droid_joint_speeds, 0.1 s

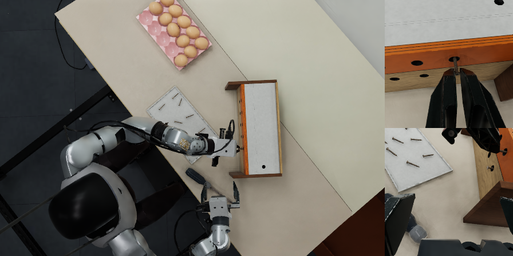R joints -7 -48 -10 -16 23 23 56, 282 -163 113, 50 71 -49, 85 -50 16, 82. L joints -67 8 -37 20 -53 53 21, 389 -99 107, 65 -52 -55, -62 -78 1, 6. Camera 288 -3 1221, 2 3 -100, 83 -56 0

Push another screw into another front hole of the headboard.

[0.00, 0.00, 0.00, 0.00, 0.00, 0.00, 0.00, 0.00, -0.09, -0.05, -0.01, 0.17, 0.04, -0.06, -0.07, 1.00]
